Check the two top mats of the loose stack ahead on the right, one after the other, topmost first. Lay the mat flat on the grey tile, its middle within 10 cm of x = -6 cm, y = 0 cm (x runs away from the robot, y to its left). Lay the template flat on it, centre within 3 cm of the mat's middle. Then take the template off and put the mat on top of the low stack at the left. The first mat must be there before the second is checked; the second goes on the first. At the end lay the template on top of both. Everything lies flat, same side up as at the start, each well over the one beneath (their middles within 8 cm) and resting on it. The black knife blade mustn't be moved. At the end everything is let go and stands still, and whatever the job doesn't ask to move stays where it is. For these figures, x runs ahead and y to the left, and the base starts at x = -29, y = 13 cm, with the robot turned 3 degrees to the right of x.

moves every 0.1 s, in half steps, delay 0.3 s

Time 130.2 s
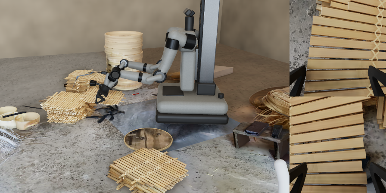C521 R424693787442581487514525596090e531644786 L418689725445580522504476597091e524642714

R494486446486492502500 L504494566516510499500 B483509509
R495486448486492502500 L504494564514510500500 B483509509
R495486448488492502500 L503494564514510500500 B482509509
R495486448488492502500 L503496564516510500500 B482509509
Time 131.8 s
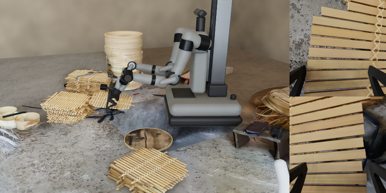C521 R440693766443581483507525597090e547644773 L438689705443580518498476597091e545642701

R498486448486492501500 L499496564516510501500 B483509509
R498486448486492501500 L499496564516510501500 B483509509
R499486448488492501500 L499496566516510501500 B483509508
R499486448488492501500 L498494566514510501500 B483509508
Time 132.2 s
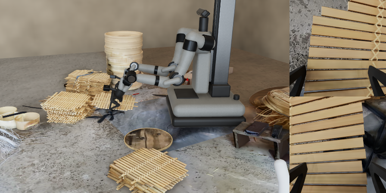C521 R444693762444581482505525597090e551644770 L444689700443580517496476597091e551642698

R499486448486492501500 L498494564514510501500 B483509508
R499486448488492501500 L498496564514510501500 B487506506
R500484448488492501500 L498496564516510501500 B491504503
R500486448488492501500 L497496564516510501500 B495502501
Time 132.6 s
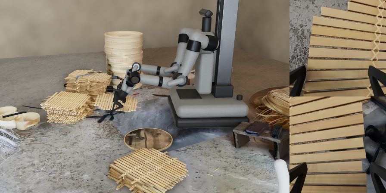C521 R448693757444581481503525597090e555644767 L449689695442580516494476597091e556642695

R500484448486492501500 L497494564514510501500
R500486448488492501500 L497494564514510501500
R500486446486492501500 L497496564514510501500
R510496453486490501500 L507508571514512499500
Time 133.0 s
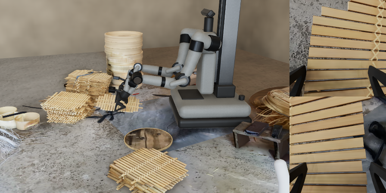C521 R451693754444581481503525597090e557645765 L452689692442580516493476597091e559642694

R519506459486488499500 L516518575514514499500
R542526471486484497500 L539544589514518495500
R562548479486482493500 L555562594515522493500
R583568490487482491500 L572580606517526491500
R595576495487482491500 L582584613517526491500
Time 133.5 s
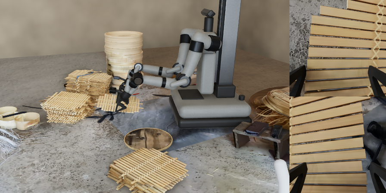C521 R452694756444581480501524597090e559646767 L454692694443581516495476597091e561644694

R606574500487484491500 L592578615517522493500
R612570503487486491500 L597570618516520495500
R616560503486488495500 L603556618516516499500
R616552501484490497500 L608548615514512499500
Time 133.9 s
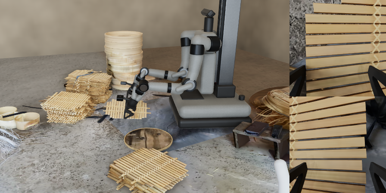C521 R467708765449583478496524597090e571655775 L469708703451585522503477597091e571650693

R607548494484494499500 L600544608514510499500
R595546489484494499500 L590542603514510499500
R570540473482494499500 L565532589514508501500
R551532466482492499500 L548526578516506501500
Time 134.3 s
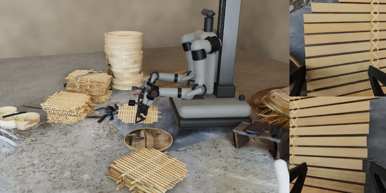C521 R488720776453585478495522597090e589661784 L488720715454585525508476597091e587658695

R534518454482492501500 L533514569516506501500
R530512450482494501500 L527506564514506501500
R518504453482494501500 L516496557514508501500
R509498455482494501500 L508490553516506501500
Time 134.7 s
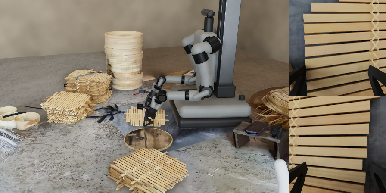C521 R500728782453586478495522597090e601663787 L500729720454585525509476597091e598661697

R502494474484494501500 L501486534516506501500e506504506
R500494494486494501500 L501488516516506501500
R501490510488496501500 L500488496512506501500
R502490526494498502500 L504490478508504499500
